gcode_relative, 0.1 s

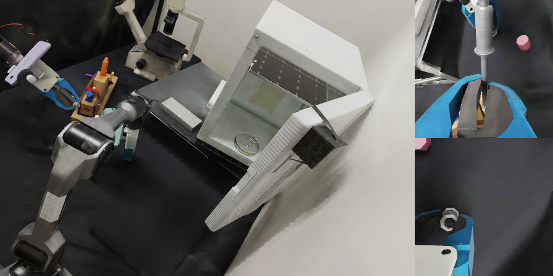R 438 -170 37, 20 14 -97, 80 55 24, 25. L 376 46 146, 40 -73 -56, -83 -3 -55, 5. Camera -174 -509 867, 74 13 -66, 47 -80 37

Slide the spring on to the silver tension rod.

T1 G91 G1 X0.3 Y0.4 Z2.5 A0.0 B0.0 C0.0 S8.5
T2 G91 G1 X0.0 Y0.0 Z0.0 A0.0 B0.0 C0.0 S0.0
